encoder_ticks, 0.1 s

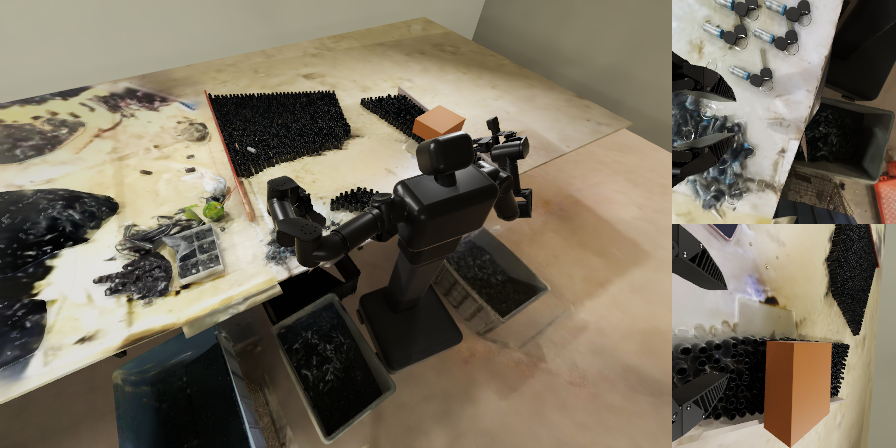R joints 10 -35 -48 -144 7 81 81, 368 -440 139, 76 30 -58, 38 -93 2, 94. L joints 115 65 110 -114 -6 -66 -78, 175 484 67, -11 5 -99, -38 92 9, 41. Camera -511 593 1064, 56 -21 -80, -35 -94 0
2165,1655,1501,411,2124,2965,2974,94,3351,2785,3303,748,1975,1298,1165,41

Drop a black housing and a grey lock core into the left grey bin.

2165,1655,1501,411,2124,2965,2974,94,3378,2874,3355,732,1953,1216,1189,42
